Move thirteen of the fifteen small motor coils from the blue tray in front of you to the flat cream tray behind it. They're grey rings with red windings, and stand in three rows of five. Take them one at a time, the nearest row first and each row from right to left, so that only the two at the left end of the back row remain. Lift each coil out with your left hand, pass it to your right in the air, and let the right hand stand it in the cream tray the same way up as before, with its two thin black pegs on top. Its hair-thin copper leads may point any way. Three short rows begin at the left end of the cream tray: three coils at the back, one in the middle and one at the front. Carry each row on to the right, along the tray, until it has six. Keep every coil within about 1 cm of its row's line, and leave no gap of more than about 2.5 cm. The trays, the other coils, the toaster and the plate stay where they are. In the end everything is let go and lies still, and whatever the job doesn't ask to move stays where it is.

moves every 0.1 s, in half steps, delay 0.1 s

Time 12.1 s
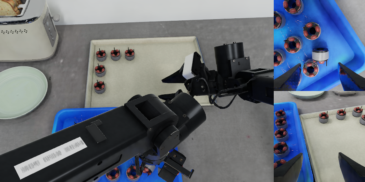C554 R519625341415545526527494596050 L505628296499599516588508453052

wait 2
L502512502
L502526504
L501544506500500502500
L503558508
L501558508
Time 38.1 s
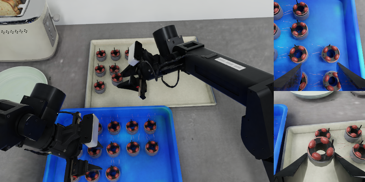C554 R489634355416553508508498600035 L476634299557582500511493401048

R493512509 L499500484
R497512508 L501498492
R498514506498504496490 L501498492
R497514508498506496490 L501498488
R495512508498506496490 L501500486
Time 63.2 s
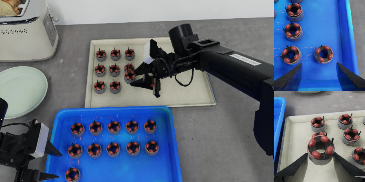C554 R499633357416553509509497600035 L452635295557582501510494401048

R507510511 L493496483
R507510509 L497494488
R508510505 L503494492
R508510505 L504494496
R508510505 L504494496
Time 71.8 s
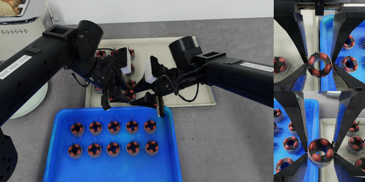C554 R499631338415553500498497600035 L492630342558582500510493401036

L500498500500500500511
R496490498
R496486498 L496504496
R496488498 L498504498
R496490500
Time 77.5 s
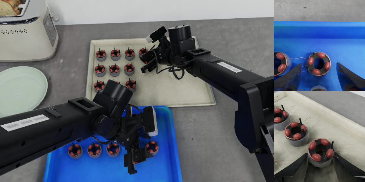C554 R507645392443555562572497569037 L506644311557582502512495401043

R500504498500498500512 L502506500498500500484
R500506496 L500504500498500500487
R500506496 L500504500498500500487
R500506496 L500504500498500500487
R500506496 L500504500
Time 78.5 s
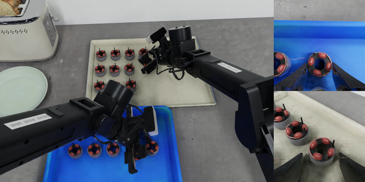C554 R507645391443555561572497570050 L506644311557582501512493401034

R517428461502488500500 L500438500
R508432447504476500500 L493428517
R501452434504468500500 L485430533
R498478448502474500500 L484454525
R495488445502474500500 L477478532
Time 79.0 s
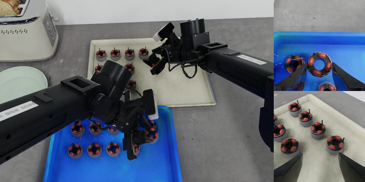C554 R510634380434555552561498579050 L505632316557582503513495401034

R493488435502470500500 L472492546498506498490
R492484447502474502500 L476492542
R493482445504474502500 L474490544
R494486431504470500500 L476488548500506498490
R493488445502474500500 L479490538
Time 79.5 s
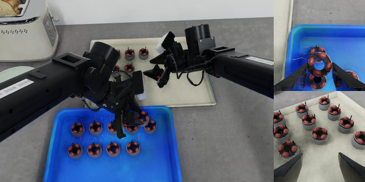C554 R510634367425555537543498590050 L499631327557582502512494401034

R491486443502472502500 L477492536
R492488429502468502500 L481490537
R491486441502474502500 L486490527498504496490
R490486447504474500500 L484492521
R491488445502474500500 L491492517
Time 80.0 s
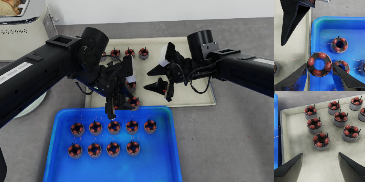C554 R510633354419555521523498597050 L494631338556583502512494401034

R493488445500476502500 L495492516
R493490463500484502500 L495492508
R495490469502486502500 L498492504
R495488469502486502500 L498490504
R495488469502486502500 L498492504
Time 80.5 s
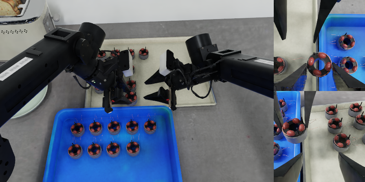C554 R509633346417555509510498600050 L492630341556583502511494401034

R494488473500490502500 L498492502
R496488478500490502500 L500492502
R496488480500490502500 L502492498
R496488480500490502500 L502492496
R494490477500492502500 L502492494
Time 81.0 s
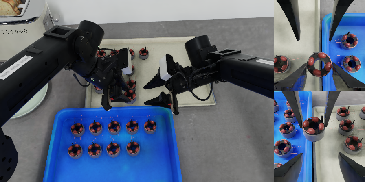C554 R509632341416554503502498600050 L491630343556583502511494401034

R495490484500494502500 L502492494
R495488490 L502492496
R497488494 L500492496
R496488496 L500494498
R496488496 L500496500
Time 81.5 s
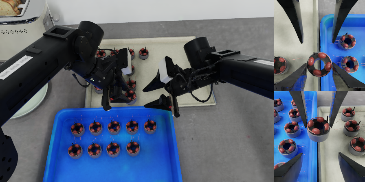C554 R509633339416554501499498600050 L492630342557582500510493401034

R496488496 L500496500
R498490498 L502496500
R498494498
hold
hold
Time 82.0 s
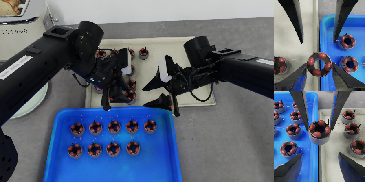C554 R508631339416554500499498600050 L492630342557582500510493401034

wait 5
R490502501
R478506500
R466508499
R462512501
R470512503
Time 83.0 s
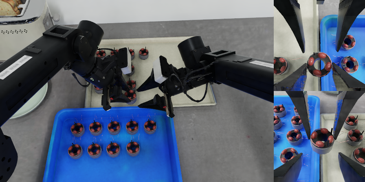C554 R504631338415553499497497600050 L492630342558582500510493401034

R479510506
R491508507500504496470
R498510506500504496470
R501510506500504496482
R502510504498502498487
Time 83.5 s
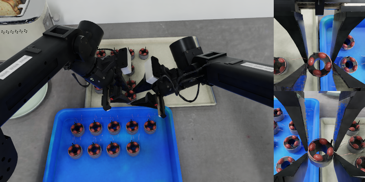C554 R500631338415553500498496600034 L492630342558582500510493401034

R502510504498502496487
R502510502498502496487
R504510502
R502510502
R502508502 L500500502500500500515
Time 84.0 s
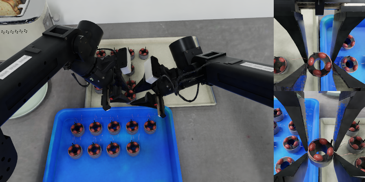C554 R499631338415553500498496600034 L492630342558582500510493401034

R504508500 L500500502500500500515
R502504500 L500500500500500500511
R496490500 L496506496
R496486502503498506490 L496506496
R496490500501498506490 L498504498
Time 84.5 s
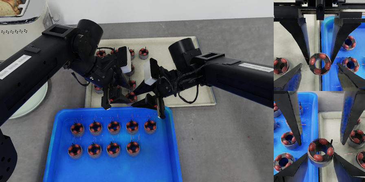C554 R500633339417556501499498600034 L492629343558581501510494401048

R496492498 L498504498
R498492500
R500494500
R514494505 L492498499
R529494510 L486494499
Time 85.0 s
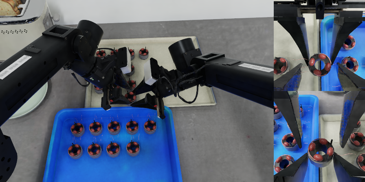C554 R500633338416554500499498600034 L492630342558582500510493401048

R533498533500508500490 L478490494
R528500550502514500490 L471490490
R517504558502526500490 L474496470
R511512557498536498490 L482502454
R509514559498542496490 L495506445
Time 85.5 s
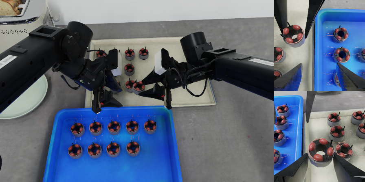C554 R506632347416553510510497599034 L486628338557582500511492401048

R509506563500542498490 L503510444
R509504565502542498490 L509514445
R511502565502544498490 L508514447
R511506565500544498490 L506514452
R509508561500542498490 L506512456
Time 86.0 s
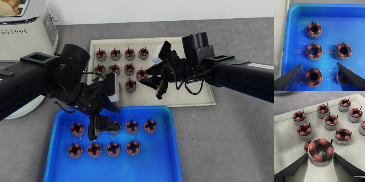C554 R507633359423554535540498591034 L486631322558582499510492401048

R505510541500528498490 L504506476
R505508537502526498490 L503504484
R507506539502526498490 L503504484
R507506541502526498490 L504506480
R506506529502518498490 L503502488
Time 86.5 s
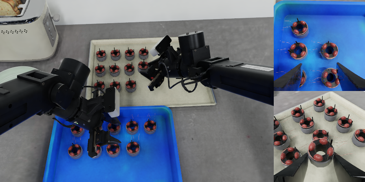C554 R507634368433554550559498581034 L486633315558582500510493401048

R504506522502516498490 L503502492
R504506522502516496490 L503502492
R504504524502516496490 L503502490502498500500
R504504524502516498490 L503502490
R506506523502516498490 L503502490
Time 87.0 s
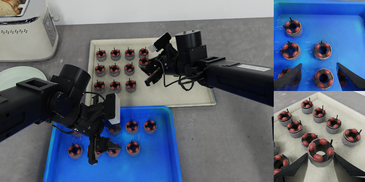C554 R507634372438554557567498575034 L487634312558582501511493401048

R506508523502516498490 L503502490
R502506518502510498490 L502500496
R503504512502506498490
R503502508502504496490
R503504506502504496490
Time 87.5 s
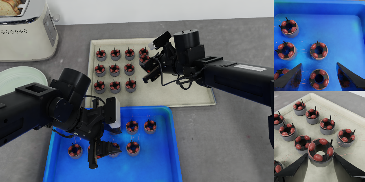C554 R507634374441554560571498571034 L487634310558582501511493401048

R503504506502504496490
R503504506502504496490
R501504506
R500502504
hold
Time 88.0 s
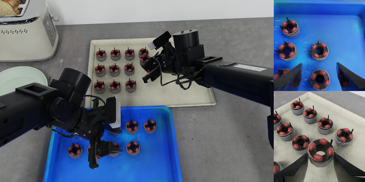C554 R508635375443555561572497570034 L487634311558582501511494401048

hold
hold
R500512500 L510514499
R500526500 L520528500
R498542498 L530542500
R498550498 L532550503
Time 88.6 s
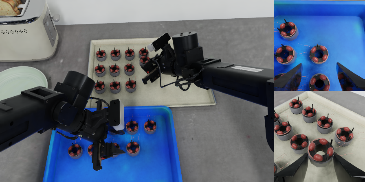C554 R508638375443555562572497569034 L490637310558582502511494401048

R500538500 L526540504
R500526500 L518530505
R500512500502502502517 L508518505500498500472
R500506500502502502517 L502512500500498500472
R502504500500500500512 L500506500500500500484
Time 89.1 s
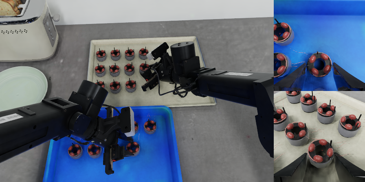C554 R507644375443554562572496569043 L494644311558582502511494401036

R502508496 L500506502500500500486
R502510496 L500506500500500500486
R502510494 L500506500500500500486
R502508496 L500506500
R502506496 L500504500
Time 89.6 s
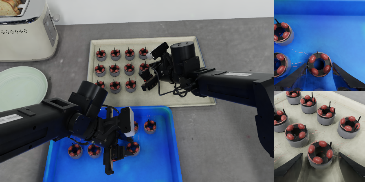C554 R507644375443554562572496569050 L494644311558581502512494401035

R502504498 L500504502
R506488495 L500496502
R511472491 L500488500
R514450479500494500500 L500472500
R515432469502488502500 L500454500
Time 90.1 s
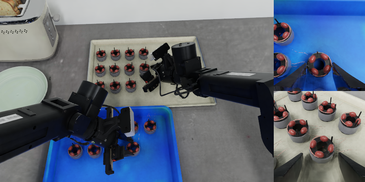C554 R508643373443556561572497570050 L494644311558582502512494401035

R508442456502474502500 L499434508
R502460450502464502500 L501422514
R497478442500458500500 L497438534
R493484437500458500500 L494456550
R487486437502456500500 L493476562496504498490
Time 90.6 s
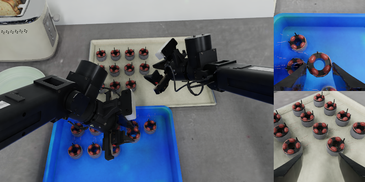C554 R511634363431555547555498584050 L494632317557582504512496401035

R487488437502456502500 L493486560494504498490
R489488437502458502500 L495486558496504496490
R491486441502460502500 L496486552496504496490
R493488459502472502500 L500486528496504496490
R495488461502474502500 L500488520496504496490
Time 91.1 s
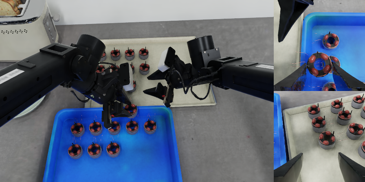C554 R509633350420555523527498596050 L492631333556583503512495401035

R495488463502474502500 L500486520497504494490
R495488463502476502500 L500486520497504494490
R496490474502484502500 L499488510496502496490
R496492478500486502500 L501486506
R494490477500486502500 L503486508499502494490
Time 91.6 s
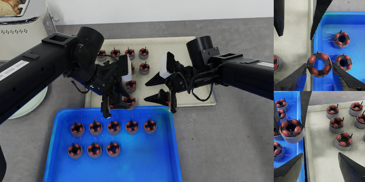C554 R509632344417555511512497599050 L491631338556583502511495401035

R494490475500486504500 L501488508499502494490
R494494475500486502500 L501488508496502496490
R495494484500490502500 L502486504496502496490
R494494481498490502500 L502488502496502496490
R494494479498488504500 L501488506499502494490
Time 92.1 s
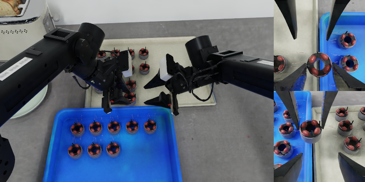C554 R509632341417555505504496600050 L492631342556583502511495401035

R495494484498490504500 L502488504499502494490
R497494490498494504500 L502488498499502494490
R497494494 L502486494497502494490
R497494494 L502486494497502494490
R497496494 L504486494499502494490
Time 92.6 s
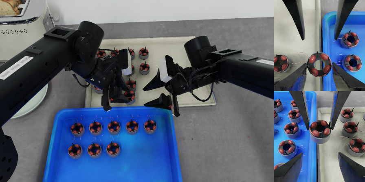C554 R509631340416555502500497600050 L491631343556583502511495401035

R499496494 L504488494
R498496496 L502490496
R498498496 L500492498
L500492498
L500494498
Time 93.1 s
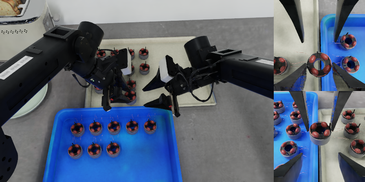C554 R509631339416554501499498600050 L492631342558582501510494401035

L500496498
hold
hold
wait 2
R490502501
R478506500
